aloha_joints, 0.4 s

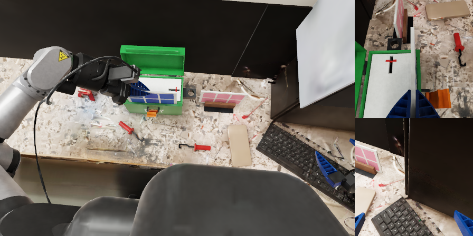R joints 47 -38 -48 -125 75 -59 33, 242 -414 268, 74 32 -59, 41 -91 2, 102. L joints -37 62 -31 -90 -71 -67 -18, 388 140 215, 3 -74 -68, -100 -4 0, 5. Camera 125 17 914, 26 2 -97, 8 -100 0
[-0.638, 1.082, -0.541, -1.578, -1.235, -1.172, -0.311, 0.05, 0.815, -0.660, -0.843, -2.173, 1.302, -1.030, 0.584, 1.00]

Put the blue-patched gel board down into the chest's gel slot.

[-0.631, 1.068, -0.549, -1.560, -1.244, -1.164, -0.293, 0.00, 0.815, -0.660, -0.843, -2.173, 1.302, -1.030, 0.584, 1.00]
